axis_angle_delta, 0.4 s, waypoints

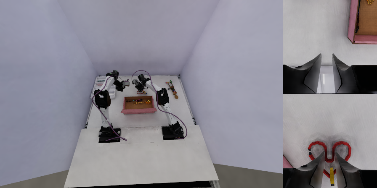R 481 9 34, 24 47 -85, 90 -43 2, 20. L 431 202 122, 5 -48 -88, -100 -2 -5, 22. Camera -167 16 957, 54 -3 -84, -3 -100 1

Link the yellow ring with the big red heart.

right position: -0.3 0.0 -0.5; rotation: -0.64 0.77 0.07 1.3; gripper: 0.0
left position: -0.7 0.0 -0.9; rotation: -0.38 0.92 -0.03 3.1; gripper: 2.3
